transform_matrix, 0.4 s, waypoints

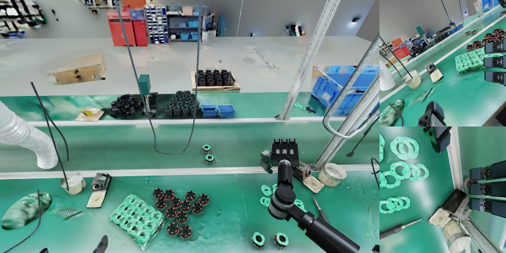R 579 -422 86, -19 -20 -96, -49 87 -8, 72, tips -113 -55 137, -128 -136 137, -105 -157 137, -79 -175 129. L 218 409 141, 89 29 -35, 30 -95 -3, 114, tips -111 41 144, -161 175 130, -136 197 130, -109 215 122. Base. Camera 41 2 819, 75 0 -66, 0 -100 0
right matrix: -0.849 -0.493 -0.189 0.579 -0.460 0.866 -0.196 -0.422 0.261 -0.079 -0.962 0.086; gripper: 0.072; thumb: -0.113 -0.055 0.137; index: -0.128 -0.136 0.137; middle: -0.105 -0.157 0.137; ring: -0.079 -0.175 0.129
left matrix: 0.346 0.301 0.889 0.218 0.081 -0.953 0.291 0.409 0.935 -0.029 -0.354 0.141; gripper: 0.114; thumb: -0.111 0.041 0.144; index: -0.161 0.175 0.130; middle: -0.136 0.197 0.130; ring: -0.109 0.215 0.122
base: 0.000 0.000 0.000

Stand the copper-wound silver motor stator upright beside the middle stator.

right matrix: -0.767 -0.616 -0.180 0.645 -0.595 0.788 -0.159 -0.449 0.240 -0.015 -0.971 0.084; index: -0.128 -0.135 0.137; ring: -0.079 -0.174 0.129
left matrix: 0.345 0.301 0.889 0.218 0.082 -0.953 0.291 0.409 0.935 -0.027 -0.354 0.141; thumb: -0.112 0.041 0.144; index: -0.161 0.174 0.130; middle: -0.135 0.196 0.130
